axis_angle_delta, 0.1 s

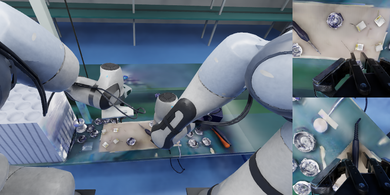R 299 -99 14, -2 -1 -100, -72 69 0, 31. L 376 126 102, 0 1 -100, -16 99 1, 19. Camera -87 10 742, 71 -4 -70, -2 -100 4

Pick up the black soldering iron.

right position: -0.1 -0.2 0.2; rotation: -0.17 -0.50 -0.85 0.4; gripper: 3.1
left position: 0.0 0.0 0.0; rotation: 0.07 0.97 0.24 0.1; gripper: 2.0
